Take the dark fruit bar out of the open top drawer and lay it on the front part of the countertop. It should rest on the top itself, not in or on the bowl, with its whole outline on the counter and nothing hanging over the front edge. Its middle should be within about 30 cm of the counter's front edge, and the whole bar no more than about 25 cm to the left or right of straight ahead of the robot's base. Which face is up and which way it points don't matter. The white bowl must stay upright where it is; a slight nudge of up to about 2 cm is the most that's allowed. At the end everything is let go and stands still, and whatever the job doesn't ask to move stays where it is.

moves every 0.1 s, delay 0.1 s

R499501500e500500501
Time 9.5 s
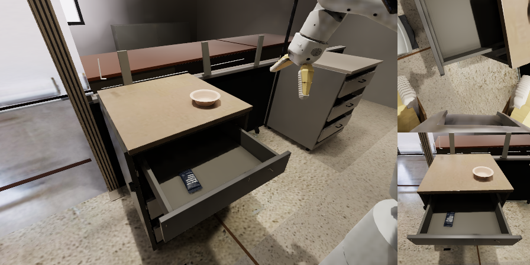C534 R572559401476596514528521406160e630520311

R497503501499502500500e499500502
R493507504499504500500e497500505
R489511505498505500500e496501508
R486514505497506499500e494501511
R483518507497507499500e493502513
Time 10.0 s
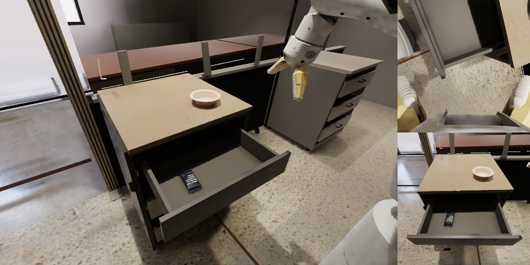C534 R568562403478597514520518404160e629520314

R480521507497509499500e492502514
R477524507497510499500e491502516
R474527506497510499500e489503518
R471530505496511499500e487503520
R470531505496512499500e485503521
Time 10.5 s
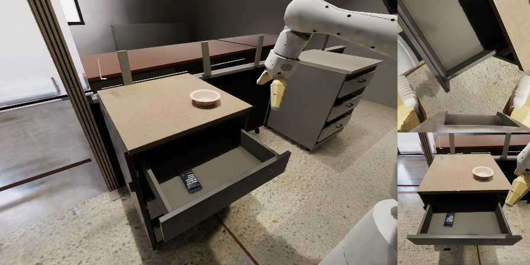C534 R556574407481597513500513401160e623521322

R468533504496513499500e483504522
R467535502496514498500e482504522
R465537501496513498500e481505523
R464538499497513499500e480506523
R464539497497514499500e480506522
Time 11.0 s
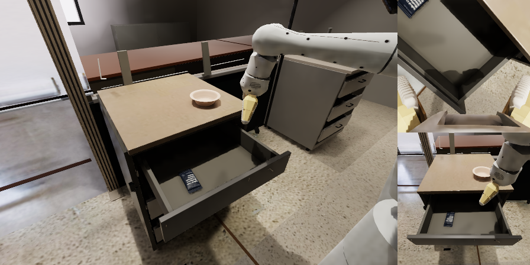C534 R540592409486598511473507404160e615523333

R464539494497514498500e478506521
R464540492497514498500e477507521
R464539490498514499500e477507520
R466539488498514499500e477508519
R466539486498513499500e476508518
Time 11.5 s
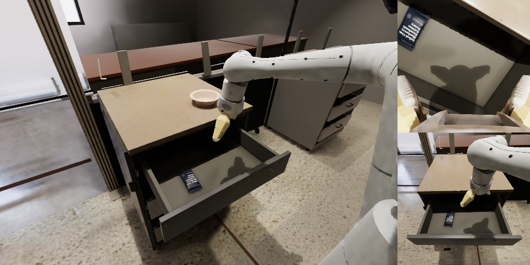C534 R522611406491599511446504416160e604527343

R467539484498512499500e475508517
R469538483498512499500e476508516
R471537482499512500500e476508515
R473535480499511500500e477508513
R475533479498510500500e477508512
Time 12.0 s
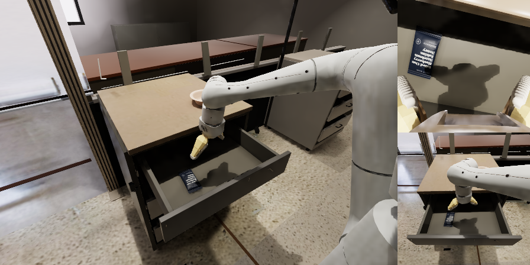C534 R507630398493599511427503432160e592531351

R476531480498510500500e477509511
R479529480499509500500e479508510
R481527480499508500500e480508509
R484525481499507500500e481507508
R486522482499506500500e483507507
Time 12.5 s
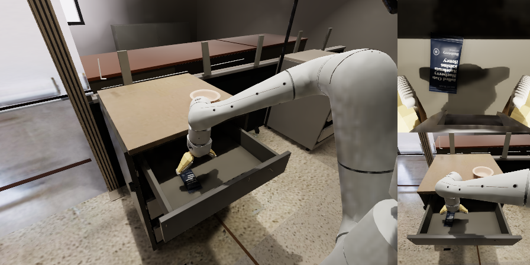C534 R496644388494599510416500446160e582534355

R488519484499505500500e485506505
R490516486499505500500e487505504
R493513489499504500500e489504504
R495510492e492503503
R497506495e495502502
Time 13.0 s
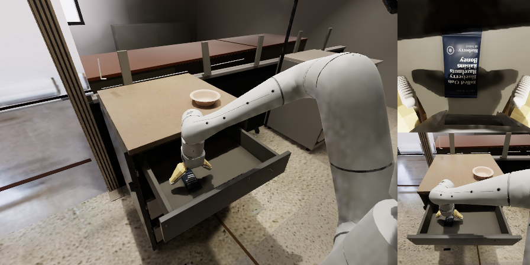C534 R492651382495599509411499454160e577536357

R498503497e497501501
R499501498
hold
hold
hold
R500503499500501499460
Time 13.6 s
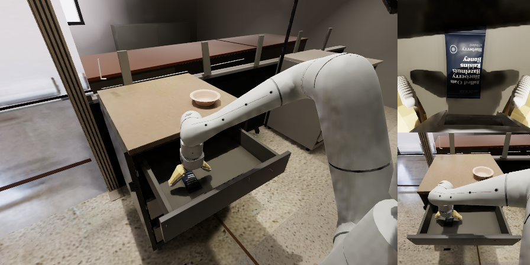C534 R491651382495599509412499453160e575537358

R500505499500501499460
R501507500500501499469
R502506500500501500488
R501505500
R501505500e494496496
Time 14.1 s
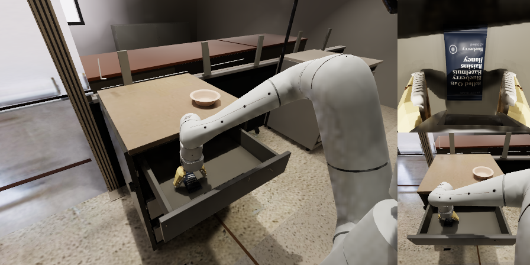C534 R491654381495599509411500455116e574537358

R501506500e492495496
R500503500
R500503500
R500505500
R500506501
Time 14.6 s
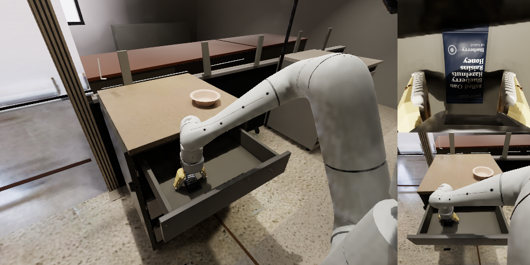C534 R491656381495599509411500455116e572536357

R500506501
R500505500e492496496
R500500500
hold
hold
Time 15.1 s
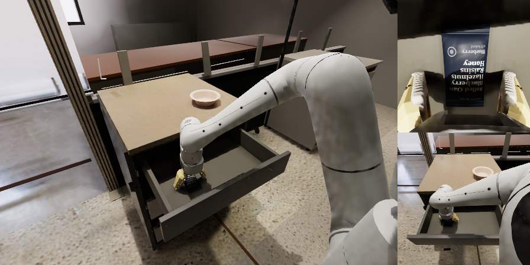C534 R491657381495599509411500455116e570535356

hold
R500497500500501500460
R500494500500501500460
R501496501500500500460
R501499501500500500460
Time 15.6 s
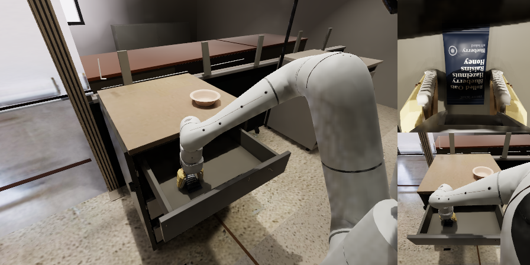C534 R491656381495599509411500455076e571535356

R501499501500500500460
R501500500500500500460
R500500500500500500460
R501500501500501500460
R502488498500500500490
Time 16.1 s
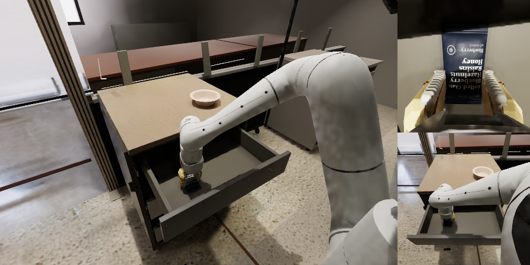C534 R491656381495599509411500455055e572534355

R504475495
R504460492
R504451490
R502447492
R501446494
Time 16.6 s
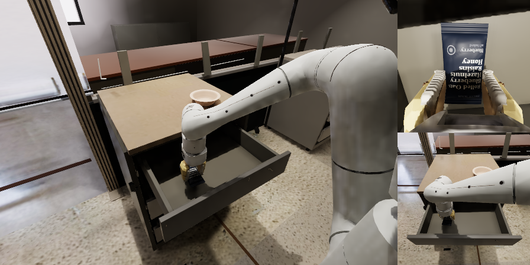C534 R495637377496600509411501455055e579529350

R498446498
R496446501
R493448506
R491448509
R488449513e494495495
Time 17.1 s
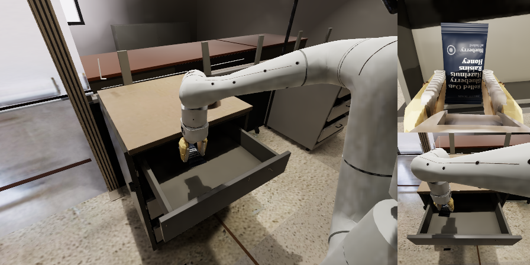C534 R494613378496600509411501455055e585526345

R486450516e490496497
R485454516
R486459515
R491478508
R495493502
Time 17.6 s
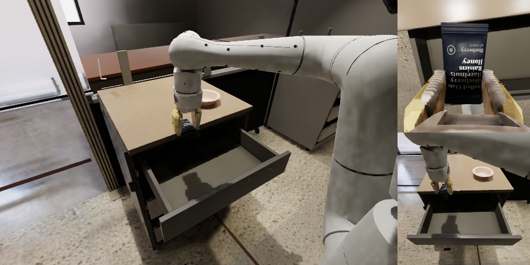C534 R489591386495599509411500455055e580525345

hold
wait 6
R496501505499499500490e495502503
R486503517498500501490e482507509
R474508534497501501490e465515517
R466513547496502500490e450524523
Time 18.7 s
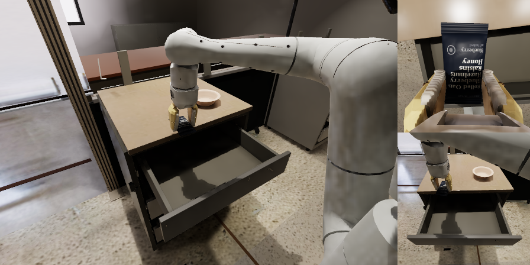C534 R485591391494600507411498454055e574528347

R462518556498502500490e441532526
R462521559e440537524
R466522555502500499490e443540521
R471521546503499499490e450539517
R477518533503499499490e462533512
